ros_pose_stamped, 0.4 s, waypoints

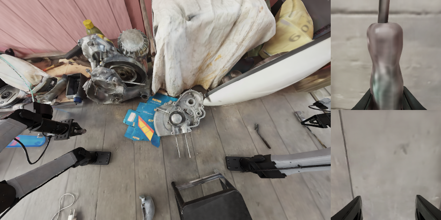R 229 -773 98, 4 10 -99, 17 -98 -9, 54. L 139 522 65, -4 -3 -100, 98 19 -5, 27. Camera 92 3 612, 34 3 -94, 3 -100 -2
right_pose: {position: {x: 0.2289, y: -0.7733, z: 0.0977}, orientation: {x: -0.995, y: -0.086, z: -0.024, w: 0.047}}
right_gripper: {position: 0.0545}
left_pose: {position: {x: 0.1387, y: 0.5218, z: 0.0649}, orientation: {x: -0.638, y: -0.770, z: 0.025, w: 0.008}}
left_gripper: {position: 0.0266}

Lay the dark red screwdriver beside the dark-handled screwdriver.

right_pose: {position: {x: 0.2348, y: -0.6079, z: 0.1640}, orientation: {x: -0.981, y: -0.094, z: -0.109, w: 0.132}}
right_gripper: {position: 0.0554}
left_pose: {position: {x: 0.1735, y: 0.4059, z: 0.1079}, orientation: {x: -0.755, y: -0.654, z: -0.034, w: 0.014}}
left_gripper: {position: 0.0000}
